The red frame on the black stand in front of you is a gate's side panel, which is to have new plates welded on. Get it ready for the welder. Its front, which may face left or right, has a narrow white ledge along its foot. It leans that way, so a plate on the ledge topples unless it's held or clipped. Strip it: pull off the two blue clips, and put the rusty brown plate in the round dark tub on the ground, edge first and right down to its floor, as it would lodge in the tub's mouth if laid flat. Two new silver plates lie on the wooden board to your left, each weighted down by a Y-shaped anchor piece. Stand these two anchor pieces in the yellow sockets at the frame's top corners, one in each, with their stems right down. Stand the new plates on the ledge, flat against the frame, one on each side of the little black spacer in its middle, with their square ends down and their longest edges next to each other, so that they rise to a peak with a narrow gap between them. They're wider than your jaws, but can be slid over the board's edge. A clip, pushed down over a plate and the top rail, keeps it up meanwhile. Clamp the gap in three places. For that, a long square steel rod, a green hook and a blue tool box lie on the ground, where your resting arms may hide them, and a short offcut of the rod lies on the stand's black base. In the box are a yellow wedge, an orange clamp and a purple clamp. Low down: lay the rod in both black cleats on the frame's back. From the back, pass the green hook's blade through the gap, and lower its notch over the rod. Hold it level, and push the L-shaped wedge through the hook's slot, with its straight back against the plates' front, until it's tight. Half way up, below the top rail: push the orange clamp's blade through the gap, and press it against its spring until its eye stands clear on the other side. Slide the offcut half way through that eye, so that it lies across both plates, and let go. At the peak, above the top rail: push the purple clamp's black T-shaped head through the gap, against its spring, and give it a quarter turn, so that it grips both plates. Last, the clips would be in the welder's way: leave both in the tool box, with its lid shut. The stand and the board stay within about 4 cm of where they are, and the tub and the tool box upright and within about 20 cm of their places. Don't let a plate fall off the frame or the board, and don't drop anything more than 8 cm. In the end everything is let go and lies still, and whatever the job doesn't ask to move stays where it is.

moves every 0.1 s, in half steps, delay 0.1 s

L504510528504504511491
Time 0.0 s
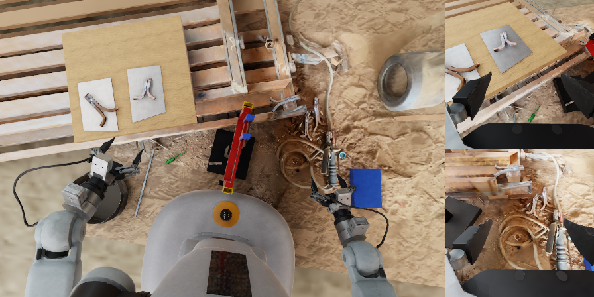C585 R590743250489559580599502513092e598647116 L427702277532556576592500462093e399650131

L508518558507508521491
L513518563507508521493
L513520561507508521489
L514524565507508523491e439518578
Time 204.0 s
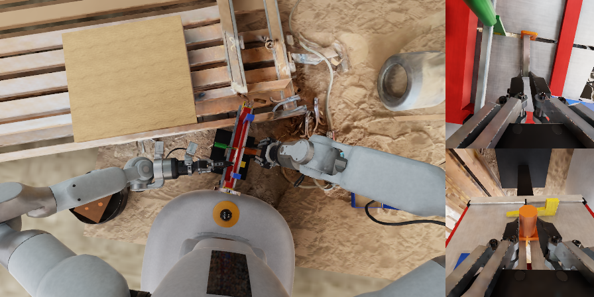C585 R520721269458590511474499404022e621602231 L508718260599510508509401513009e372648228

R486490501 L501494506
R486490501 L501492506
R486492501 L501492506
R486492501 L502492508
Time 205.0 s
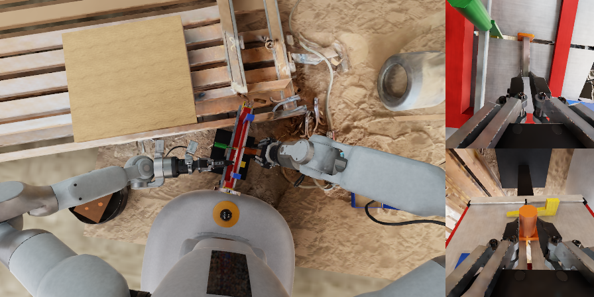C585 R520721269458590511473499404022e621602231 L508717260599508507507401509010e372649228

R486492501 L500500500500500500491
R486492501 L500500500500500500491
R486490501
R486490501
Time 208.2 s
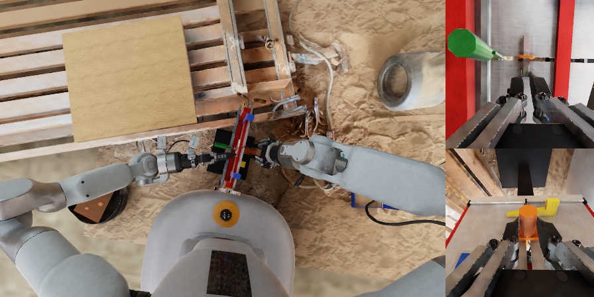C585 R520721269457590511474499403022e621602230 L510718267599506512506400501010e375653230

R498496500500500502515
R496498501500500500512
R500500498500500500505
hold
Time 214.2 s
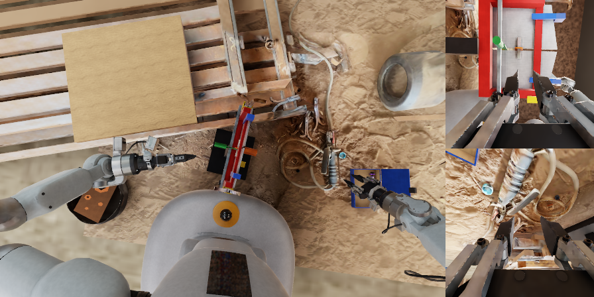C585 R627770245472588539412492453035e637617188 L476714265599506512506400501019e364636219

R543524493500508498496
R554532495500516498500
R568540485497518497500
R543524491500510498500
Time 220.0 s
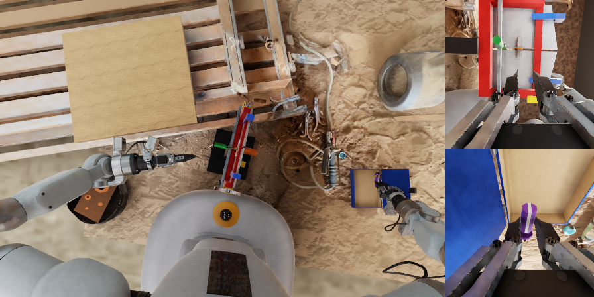C585 R667792241500589545400500501018e632639196 L476714265599506512506400501019e364636219

R461474508498488500490
R423448514500478500490
R403434523502476502490
R394438521501476504490
R395436524501476504490
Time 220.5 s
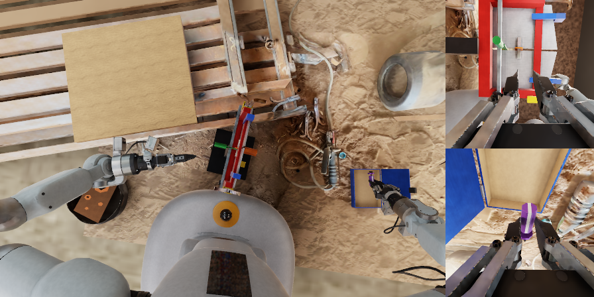C585 R651781244494590543402502482018e635628192 L476714265599506512506400501019e364636219

R399434524503476503490
R401434523503476503490
R400436521500476502490e503466430
R401434525502476502490e500476431
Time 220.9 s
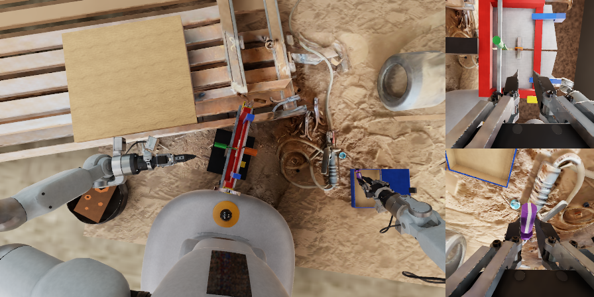C585 R632769246486591540407501464018e637618181 L476714265599506512506400501019e364636219

R400430530505476503490
R399432526503476503490
R399430526503476503490
R401430525503474503490
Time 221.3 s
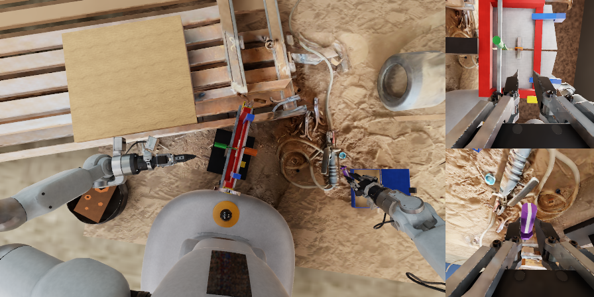C585 R613756250478590537415501448018e637614171 L476714265599506512506400501019e364636219

R401432525502474502490
R403432525502474502490
R401430523502474502490
R405432524502474502490
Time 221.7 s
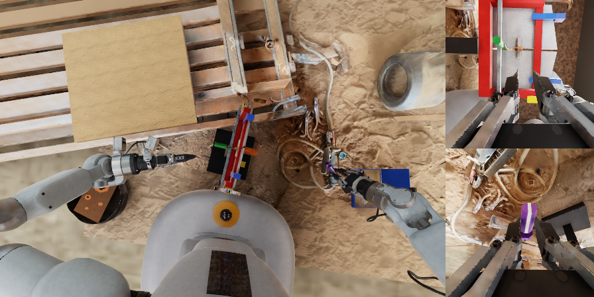C585 R595743254472590532426501433018e636613167 L476714265599506512506400501019e364636219

R401432523502474502490
R403432523502474502490
R400430521502472502490
R405432522502472500490
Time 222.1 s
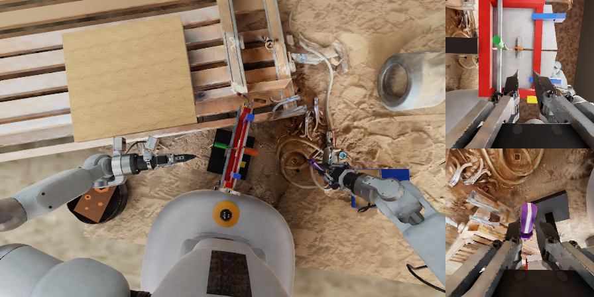C585 R576730257466590527440501420018e637613170 L476714265599506512506400501019e364636219

R402432521502472502490
R404432520502472502490
R406434520500474500490
R404432520500472500490e500516567
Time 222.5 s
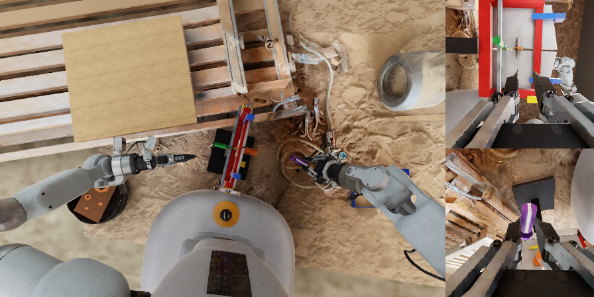C585 R557717261461590519456500410018e637614181 L476714265599506512506400501019e364636219

R406434520502472502490e497518570
R406436518502474502490
R407436516502472500490
R426452518502482502490
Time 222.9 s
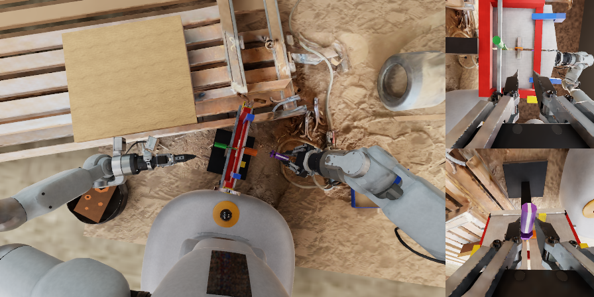C585 R538704264458590511475501403018e636615195 L476714265599506512506400501019e364636219

R453476512500492502490
R471490508
R475492509502498500490
R479492508e490476531
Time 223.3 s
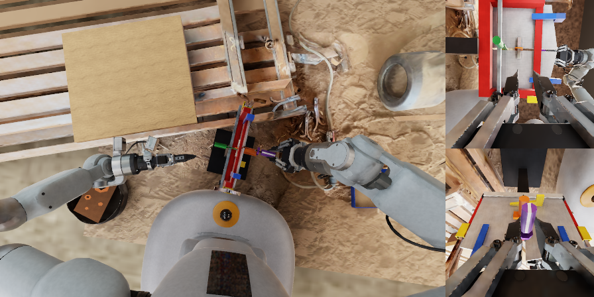C585 R530700266458590510479501402018e634614205 L476714265599506512506400501019e364636219

R482494504e491470526
R489496504500496498490
R488496503
R489496504
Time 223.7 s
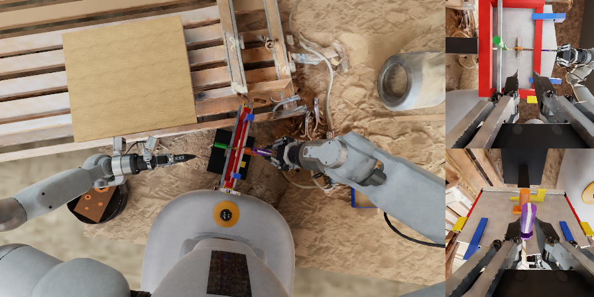C585 R527700267458590509481501402018e632611210 L476714265599506512506400501019e364636219

R489494504
R491496504e493470516
R497498503e494470511
R503500503
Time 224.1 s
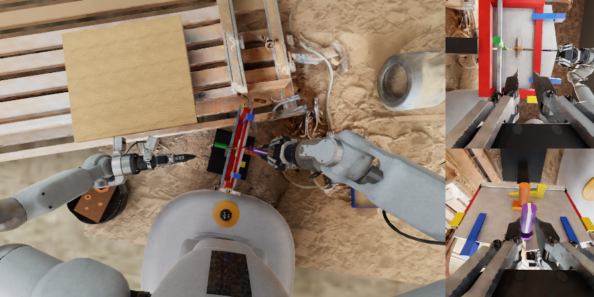C585 R525699267458590509480501402018e631608212 L476714265599506512506400501019e364636219

hold
hold
hold
R497496503
R494494501
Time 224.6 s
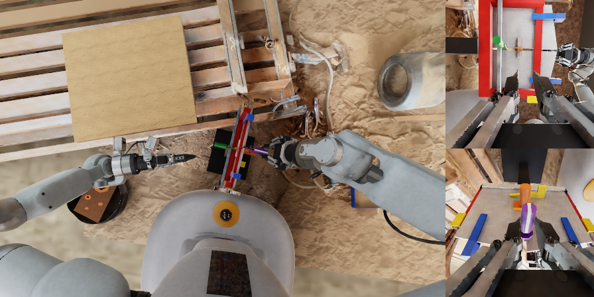C585 R525699267458590509480501402018e631606213 L476714265599506512506400501019e364636219

R495496503
R495498503e489466517
R494498501e488458519
R498500502
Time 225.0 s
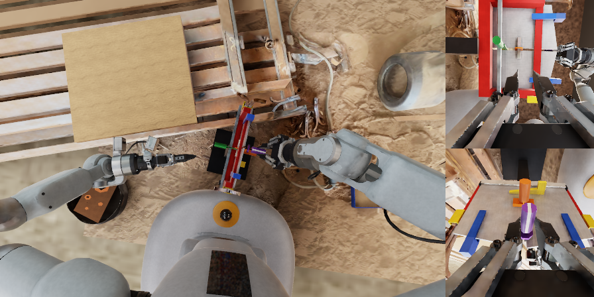C585 R524698268457590509480501402018e630604215 L476714265599506512506400501019e364636219

R496500501
R492500502
R491500504e484466520
R488500503e481458525
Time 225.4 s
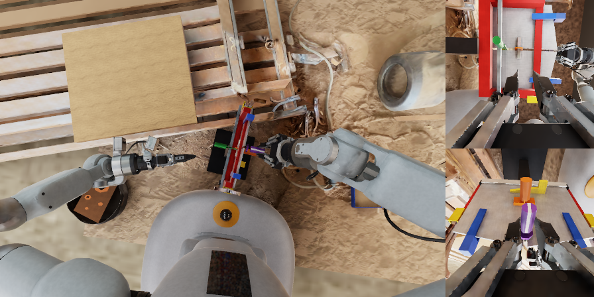C585 R522698268457590509480500402018e628600217 L476714265599506512506400501019e364636219

R493500504
R491500504
R489498504
R486498503e478464521
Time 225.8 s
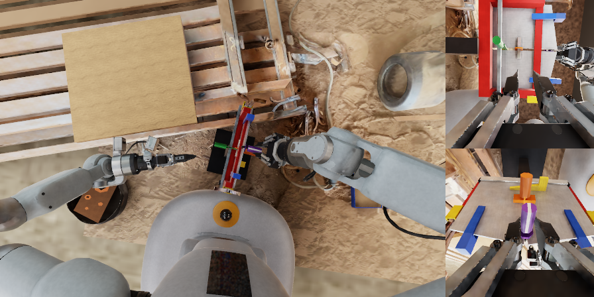C585 R520698268458590509480501402018e625595221 L476714265599506512506400501019e364636219

R490498502e481464516
R497498503
R494496501
R494496501
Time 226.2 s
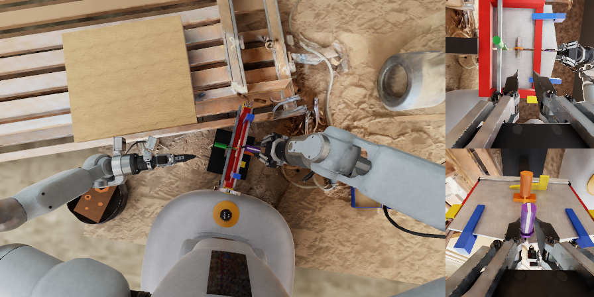C585 R520698269458590509480501402018e623591223 L476714265599506512506400501019e364636219

R494496501
R494496501
R494496501
R494496501
R496496501489498504490
R496496501479496507490
R497498505471498508490e471474535
R497498503465498509490e462474543
R497498505465498509490
